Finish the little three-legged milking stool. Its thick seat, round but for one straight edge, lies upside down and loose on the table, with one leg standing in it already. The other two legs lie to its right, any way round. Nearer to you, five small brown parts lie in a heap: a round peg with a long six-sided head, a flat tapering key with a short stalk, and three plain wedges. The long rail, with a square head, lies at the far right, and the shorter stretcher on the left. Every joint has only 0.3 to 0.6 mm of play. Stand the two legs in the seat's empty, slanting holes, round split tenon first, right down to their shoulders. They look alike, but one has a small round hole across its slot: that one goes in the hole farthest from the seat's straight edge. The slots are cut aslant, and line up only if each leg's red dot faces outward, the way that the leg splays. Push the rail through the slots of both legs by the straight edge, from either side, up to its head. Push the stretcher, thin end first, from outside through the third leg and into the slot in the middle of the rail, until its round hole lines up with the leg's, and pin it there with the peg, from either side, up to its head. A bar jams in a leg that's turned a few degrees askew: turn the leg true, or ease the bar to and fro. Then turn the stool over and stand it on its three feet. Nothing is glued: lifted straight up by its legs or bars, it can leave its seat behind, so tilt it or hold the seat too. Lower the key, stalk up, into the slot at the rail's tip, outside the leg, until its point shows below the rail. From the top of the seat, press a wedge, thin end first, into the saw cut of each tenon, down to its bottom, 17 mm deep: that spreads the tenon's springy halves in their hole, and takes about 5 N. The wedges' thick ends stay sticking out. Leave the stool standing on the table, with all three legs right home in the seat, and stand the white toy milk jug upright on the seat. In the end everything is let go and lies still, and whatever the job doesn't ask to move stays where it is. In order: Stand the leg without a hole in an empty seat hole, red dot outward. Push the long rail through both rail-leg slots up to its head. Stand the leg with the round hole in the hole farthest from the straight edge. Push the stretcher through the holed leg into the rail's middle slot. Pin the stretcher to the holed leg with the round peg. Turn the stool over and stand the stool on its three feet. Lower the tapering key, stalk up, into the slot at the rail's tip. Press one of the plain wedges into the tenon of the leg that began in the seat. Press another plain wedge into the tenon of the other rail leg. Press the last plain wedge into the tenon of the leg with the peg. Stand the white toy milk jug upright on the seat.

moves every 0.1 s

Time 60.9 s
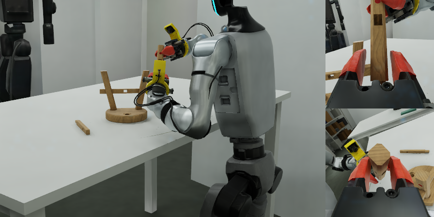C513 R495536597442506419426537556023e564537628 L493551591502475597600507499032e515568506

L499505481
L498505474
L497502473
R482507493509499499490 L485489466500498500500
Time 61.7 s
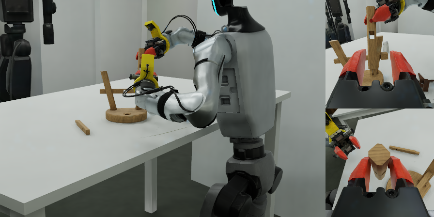C513 R478540590447530421422520559023e546532624 L483546567496482598600504505032e517554489

R455531488526497494490 L473487474494485496500
R471529495518499496490 L483507488490480494500
R485528501510501497490 L489521498487476493500
R496518504504501498490 L495530505484476493500
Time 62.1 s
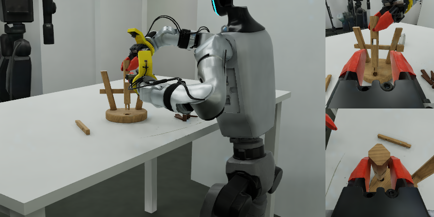C513 R468548588450547427422512561023e535528618 L477549563472495596596497528032e520549485

R498508500 L497535508484476493500
R500503499 L506539516486481494500
R500501498 L514542524489486495500
R500500497 L524545533492491497500
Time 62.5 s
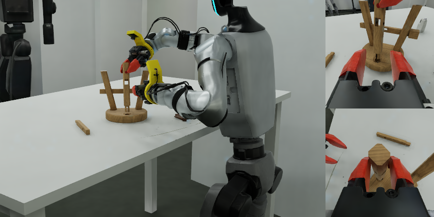C513 R468550588450547427422512562023e535529617 L479561569452509587587496549032e522556490

R500501497 L530549538493494497500
R500500498 L533550540493495498500
L535551541492496498500
L525535526494498499500
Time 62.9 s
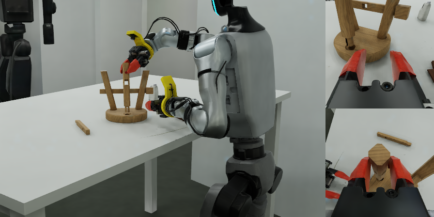C513 R468550587451548427422512561023e534529617 L488576583445515582583496556032e525567501

L514520512495500500500
L506507501
L503501500
L502501500
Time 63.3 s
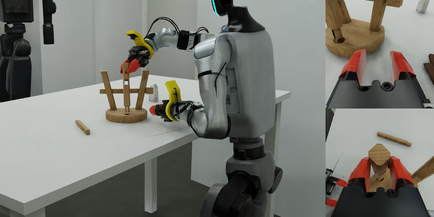C513 R468550587451548427422512561023e534529617 L490579584445517582583498556032e526568504

L502501500
hold
hold
hold
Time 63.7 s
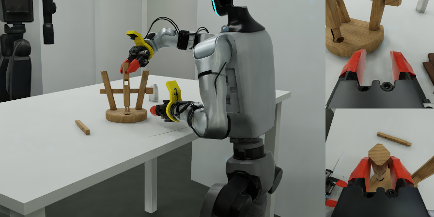C513 R468550587451548427422512561023e535529617 L491579584446517582583498555032e526568503

hold
R501503500
R502506501500500502490
R502506501
R501505502
R500503502501500500490
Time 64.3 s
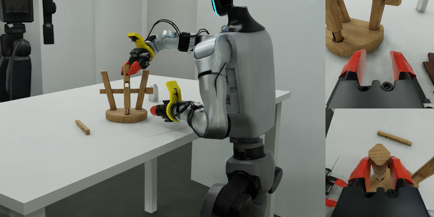C513 R468551587450547427421511561023e535530617 L491579584446517582583498556032e526568503

R500504503
R500505503
R500504502502502499490
R500504503503503499490
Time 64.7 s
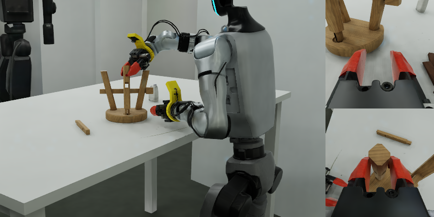C513 R468552588450548428421510561023e535530617 L491579584446517582583498556032e526568503

R500504503503502499490
R500503503
R500503503
R500502503
R500502503
R500502503
R500502502
R500502502
R500502502
R500502502
R500502502
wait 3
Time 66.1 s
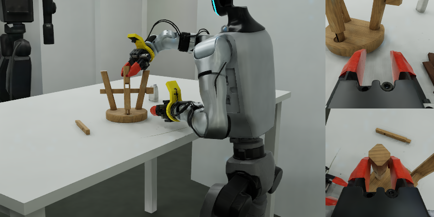C513 R468552588450550429422509562023e535530617 L491579584446517582583498556032e526568503

R501501498503501500490
R501502495506500500490
R501502492509500500490
R501502493507500500490
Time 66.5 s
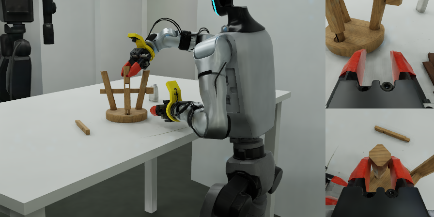C513 R469552587450554433422505562023e535529618 L491579584446517582583498556032e526568503

R501502492508500500490
R501503492508500500490
R502503491509500500490
R501503494507500500490
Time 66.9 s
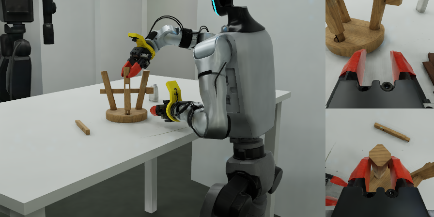C513 R469552584449559437422498562023e535528618 L491579584446517582583498556032e526568503

R501503494507500500490
R501503493507500500490
R501503492508500500490
R501503492507500500490
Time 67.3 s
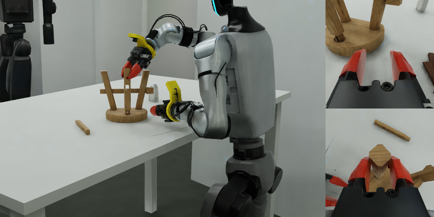C513 R469553582449564442421493561023e534527617 L491579584446517582583498556032e526568503

R501503492507500500490
R502503492507500500490
R502503491508500500490
R502502491507500500490
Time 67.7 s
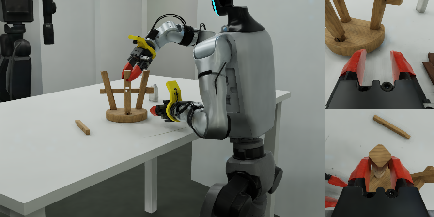C513 R470554580448569449422487561023e533526616 L491579584446517582583498556032e526568503

R502502492504499500490
R502502493500497501490
R501502494498496501490
R500504494498496501490
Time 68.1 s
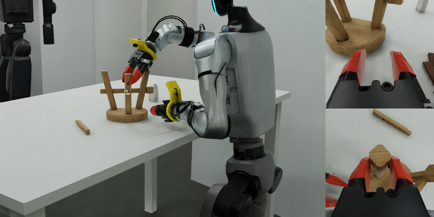C513 R470557580449571451422485561023e533527616 L491579584446517582583498556032e526568503

R500503494498497502490
R500504494498497502490
R500503494
R501502495
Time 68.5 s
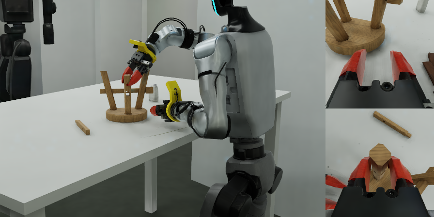C513 R470557579448569450421483559023e534528616 L491579584446517582583498556032e526568503

R502502495
R502502495
R501502496
R502502496
R502502496
R502502495
R501502496
R501501498499500499514
R500500500500500500514
R501499499500499500512
